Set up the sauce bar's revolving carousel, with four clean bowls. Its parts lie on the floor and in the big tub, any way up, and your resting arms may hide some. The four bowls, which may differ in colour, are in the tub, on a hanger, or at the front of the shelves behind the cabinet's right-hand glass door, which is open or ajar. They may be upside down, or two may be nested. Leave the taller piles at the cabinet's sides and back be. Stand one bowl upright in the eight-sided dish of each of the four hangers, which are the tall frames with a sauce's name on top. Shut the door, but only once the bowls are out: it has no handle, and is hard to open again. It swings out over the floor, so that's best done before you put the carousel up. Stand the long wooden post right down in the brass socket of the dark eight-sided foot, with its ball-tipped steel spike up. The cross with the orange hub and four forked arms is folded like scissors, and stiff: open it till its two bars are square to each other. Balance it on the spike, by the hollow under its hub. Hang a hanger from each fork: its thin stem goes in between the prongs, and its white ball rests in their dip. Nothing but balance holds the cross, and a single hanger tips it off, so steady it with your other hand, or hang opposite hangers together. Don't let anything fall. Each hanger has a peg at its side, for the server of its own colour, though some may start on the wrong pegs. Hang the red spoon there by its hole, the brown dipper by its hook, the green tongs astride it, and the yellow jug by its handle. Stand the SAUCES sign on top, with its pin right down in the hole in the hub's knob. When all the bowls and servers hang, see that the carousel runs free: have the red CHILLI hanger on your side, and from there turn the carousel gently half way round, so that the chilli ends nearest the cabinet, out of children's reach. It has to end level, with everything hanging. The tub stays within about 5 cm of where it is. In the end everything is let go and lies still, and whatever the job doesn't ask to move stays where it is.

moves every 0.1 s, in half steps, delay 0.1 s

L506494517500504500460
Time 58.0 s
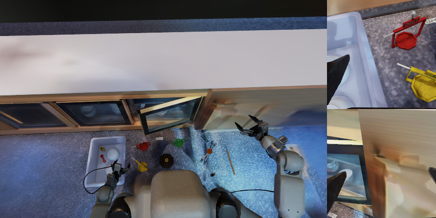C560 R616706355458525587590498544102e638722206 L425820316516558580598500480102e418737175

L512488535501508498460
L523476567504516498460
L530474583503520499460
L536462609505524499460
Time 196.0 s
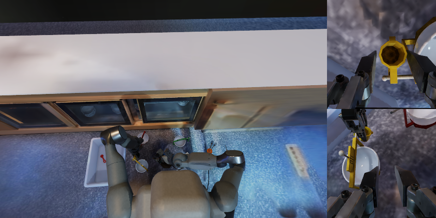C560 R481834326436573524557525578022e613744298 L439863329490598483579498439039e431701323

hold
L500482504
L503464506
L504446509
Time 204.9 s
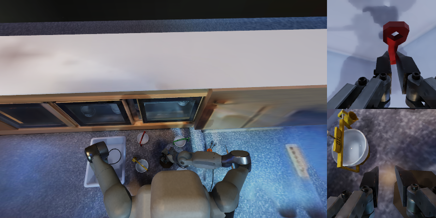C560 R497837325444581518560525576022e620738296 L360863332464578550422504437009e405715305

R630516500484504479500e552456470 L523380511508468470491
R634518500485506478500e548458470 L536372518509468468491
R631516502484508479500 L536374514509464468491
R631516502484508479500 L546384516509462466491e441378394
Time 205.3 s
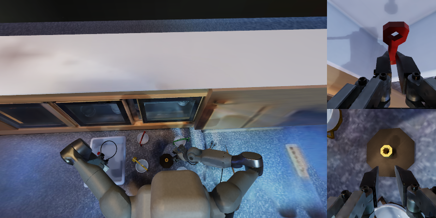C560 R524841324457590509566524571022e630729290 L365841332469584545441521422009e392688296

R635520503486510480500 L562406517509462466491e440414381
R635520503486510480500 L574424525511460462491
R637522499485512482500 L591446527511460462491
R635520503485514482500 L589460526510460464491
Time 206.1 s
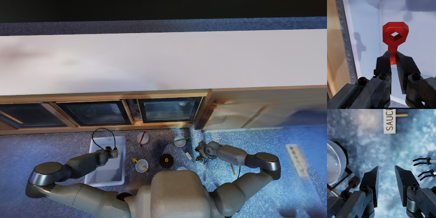C560 R579849323482598494583518553022e640712285 L397821336491591541511542410009e377677264

R642520499490518485500 L605498522510462464491
R642520502492518486500 L601502517507462465491
R648522501493522484500 L598514515507462465491
R643520500493522484500e498488508 L590526516507462465491
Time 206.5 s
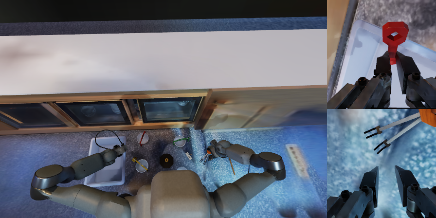C560 R606853323491599489591513540022e641707284 L418822341502589546548539421009e375686264

R643520498492522486500e497494510 L580550510505464464491
R644520503495520485500 L568566510507464465491
R642520502496522486500 L544594505505464468491e522580550
R639522496497522489500 L535614504503464467491e528598547
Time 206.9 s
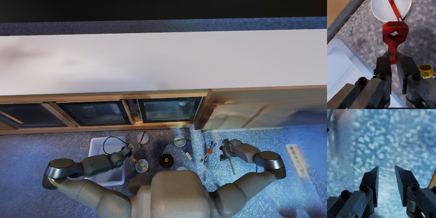C560 R634857323497599485597506525022e641707285 L435832343513584552576525441009e379697274

R620520496499518490500 L520622502503466471491
R604516496499514490500 L513618501502470476491
R570512499497510494500 L506598501502474480491
R551508500499508495500e484512523 L502582504502480485491e526580499
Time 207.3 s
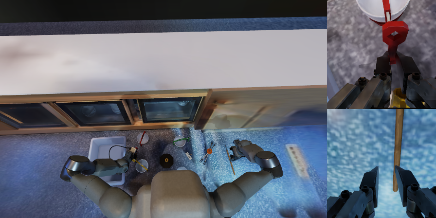C560 R656860322501599484599501513022e639711286 L441854344518580558592507461009e385715282

R526506499 L501558505503486490491e518562492
R514500496 L499544506502488492491
R501500503 L500522507500494496491
R497500505e494496510 L496506507
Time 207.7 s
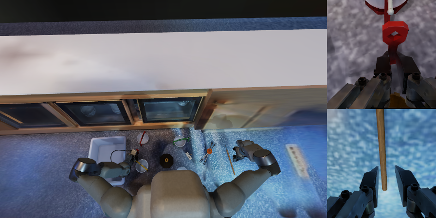C560 R661861322503599483599499510022e638712289 L443865343519577560595500470009e389726282

Re494498510 L496498507
L497498505
L497498505
L497498505
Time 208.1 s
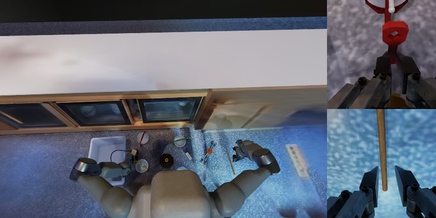C560 R661861322503599483599499510022e637712290 L443866344519577560596500471009e389727282

L497498505
L497498505
L497500505
hold
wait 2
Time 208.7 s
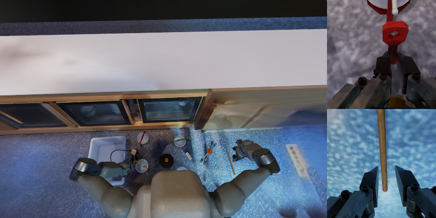C560 R661861322502599483599499511022e637711290 L442866344518577561596500471009e390727282

hold
L507500508503498499491
L510502518
L511504520
L507504520
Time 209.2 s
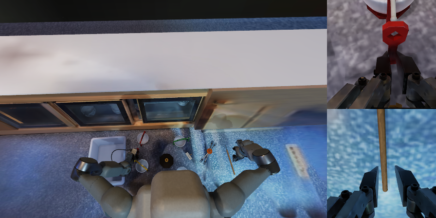C560 R661861322502599484599499511022e637711290 L443866347518577562596500472009e390728283

L504502514
L506498513
L506500513
L507498516
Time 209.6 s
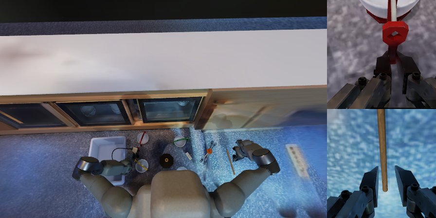C560 R661861322502599484599499511022e637711290 L444866349518577562596500472009e392729284

L503498511
L503502511
L505506512
L506504510
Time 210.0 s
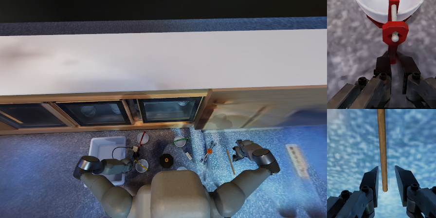C560 R661861322502599484599499511022e637711290 L445866352518577562596500472009e392729285

L501504503
hold
L502502497
L502502497
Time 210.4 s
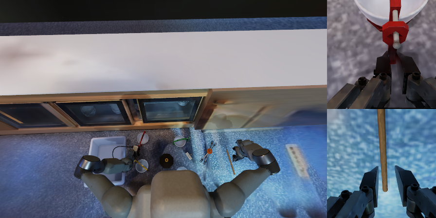C560 R661861322502599484599499511022e637711290 L445867353518576562596500472009e393729286

L502502497
L502502497
L502502497
L502502497
L502502497
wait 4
L501500498500498500514
L501500498500498500514
L503500499500500500512
hold
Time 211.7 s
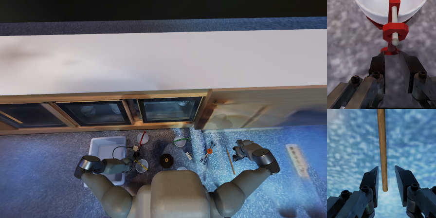C560 R661861322502599484599499511022e637711290 L445867352517577562596500472020e393730286

hold
hold
hold
hold
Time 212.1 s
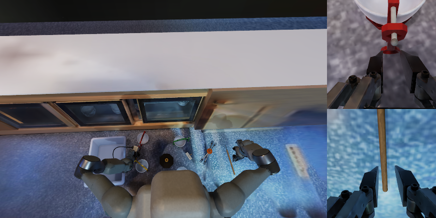C560 R661861322502599484599499511022e637711290 L445867352518577562596500472022e393730286

hold
R499512497 L496484491
R498526496 L494470478
R497534489 L488452465
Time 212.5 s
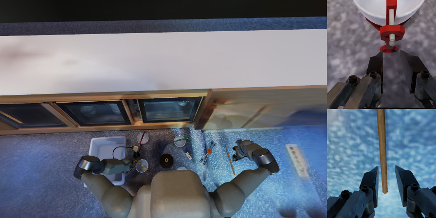C560 R661863323502599484599499511022e636713291 L445865352517576562596501472022e392728285

R497532489 L488438458
R499530490e480520518 L494418471
R500528493e479520520 L502404485e453444442
R507524488 L508400498e456448440
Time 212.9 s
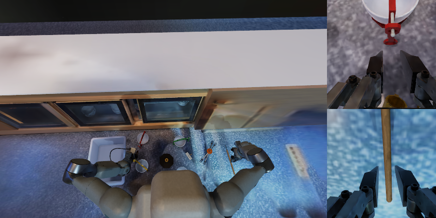C560 R659869322502599484599500510022e633717293 L442852345517577561596501472022e384719278

R507524488 L506402501
R502524489 L507426504
R501522491 L506448506
R501520494 L503474502
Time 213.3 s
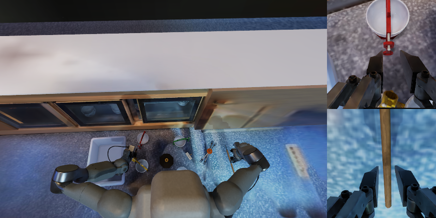C560 R660873321502599484599499511022e630722295 L443836345517577562596501472022e378710269

R501518494 L501488503
R501518494e484516512
R501516494e484516512 L497498501
R506510490 L497498501
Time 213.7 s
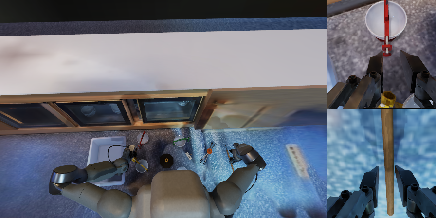C560 R659877321502599484599500510022e628725296 L443834345518577562596500472022e377709268

R505504491
R501502494
R500502496
R500502496
R501502494
R501502494
R501502494
R501502494
R501502494
R502500497
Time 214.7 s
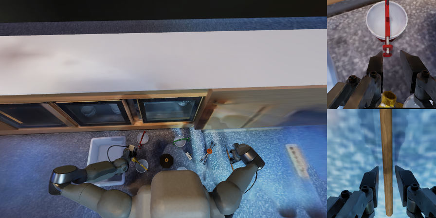C560 R660877320502599484599499511022e627726297 L443834345517577562596500472022e377709267

hold
hold
R501500498500498500478
R501500498500498500478
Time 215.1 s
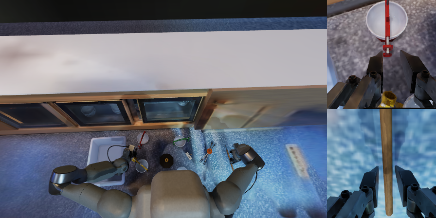C560 R660877320502599484599499511018e627726296 L443834345517577562596500472022e377709267

R500500500500500500487
R500500500500500500490
R500500500500500500490
R500500500500500500490
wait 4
R500480500
R500462500
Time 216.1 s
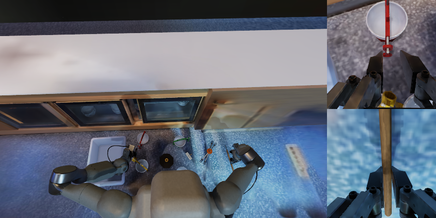C560 R660877319503599484599499512011e628725296 L443834345517577562596500472022e377709267

R486450504502498504490
R470450503504494505490
R441458505510488511490
R417468507516484516490
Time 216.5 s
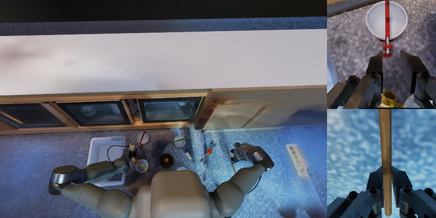C560 R658868320502599486599500515011e634714294 L443834345517577562596500472022e377709267

R390468505521478519490
R377462505525474521490
R370464505523476525490
R377468505522476522490
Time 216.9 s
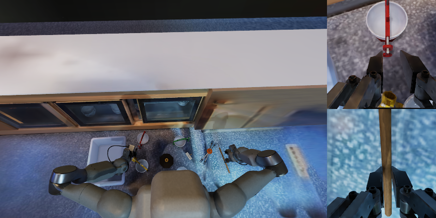C560 R638862321490600501594509532011e641703286 L443834345517577562596500472022e377709267

R386472505523476520490e525492450
R388476502522478522490e521500452
R379478506524476523490
R370478505526472522490
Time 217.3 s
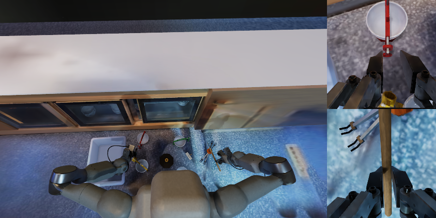C560 R618857322477596513587515548011e645701278 L443834345517577562596500472022e377709267

R363476501525472524490
R362476498525470524490e502524489
R361476500527470525490e499532495
R362476503527472525490
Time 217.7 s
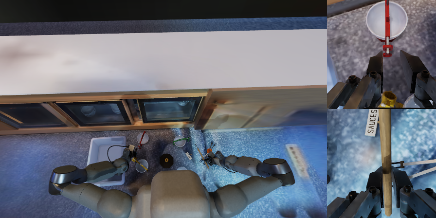C560 R588852324455586525569516571012e645704277 L443834345517577562596500472022e377709267

R363476501527470525490
R362472503527470525490
R373476500525472521490e484546516
R377474500525472521490e482550510
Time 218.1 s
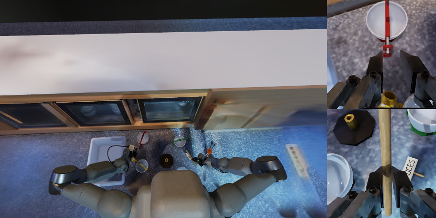C560 R561847325435571529549510587012e641711282 L443834345517577562596500472022e377709267

R400476504521480519490
R420482506517484515490
R445490503511488509490
R459492504508490507490
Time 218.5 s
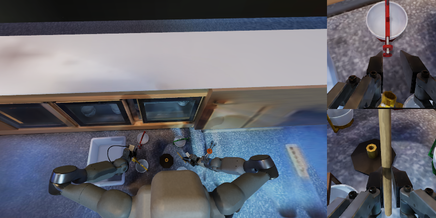C560 R541842325423558527535502594012e638718285 L443834345517577562596500472022e377709267

R482496503504496505490e499514495
R494498503e503510490
hold
hold
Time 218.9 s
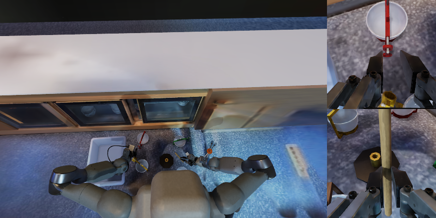C560 R537841325421555526532501595012e637721286 L443834345517577562596500472022e377709267

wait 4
R487474502502500504490
R475450504504500509490
R464432507504500514490
R461430507504500514490
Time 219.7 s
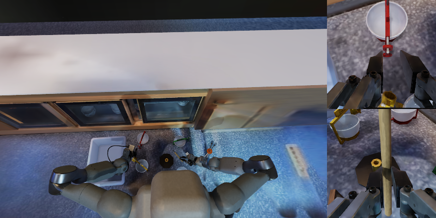C560 R535836325419552527532501595012e638719284 L443834345517577562596500472022e377709267

R462430506505500515490e515494474
R462430506505500515490e515498470
R466436503504500514490
R462434501504500514490
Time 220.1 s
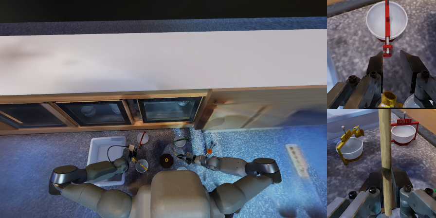C560 R528823326415544529532501595012e641717280 L443834345517577562596500472022e377709267

R464432502504500514490
R462430506506500513490
R464430507506500513490e508500482
R463430504505498515490e508502479
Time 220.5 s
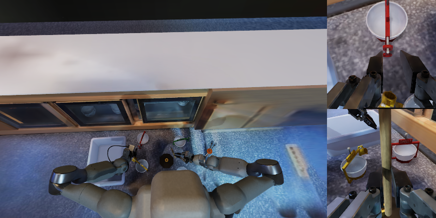C560 R521810327411535530532501595012e642716278 L443834345517577562596500472022e377709267

R465434500504500514490
R465434500504500514490
R465432500504500514490
R465430505504500514490
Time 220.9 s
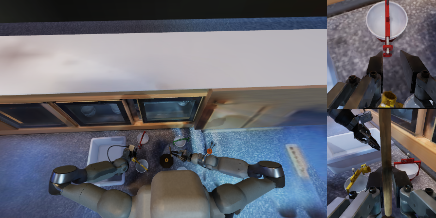C560 R515799327409528530532501595012e643716276 L443834345517577562596500472022e377709267

R465430505505500515490
R465430505505500515490e503510488
R477464503504500509490e500514488
R491496499
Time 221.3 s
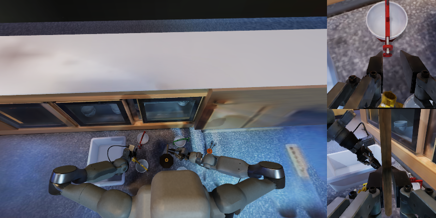C560 R508786328407517531532501595012e643716275 L443834345517577562596500472022e377709267

R497512498
R497504501
hold
hold
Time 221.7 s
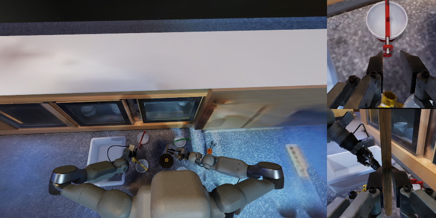C560 R508786328407517531532501595012e643718275 L443834345517577562596500472022e377709267

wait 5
R498520499
R498538499
R502574497
R503594499
R504622498e466578499
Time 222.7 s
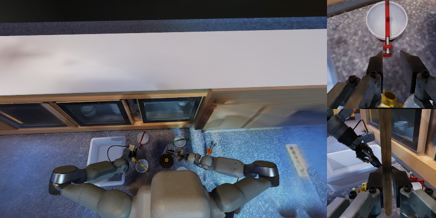C560 R507795328406515531532501595012e640724277 L443834345517577562596500472022e377709267

R505636499e461592487
R508642502
R508640502
R506626501e449582477
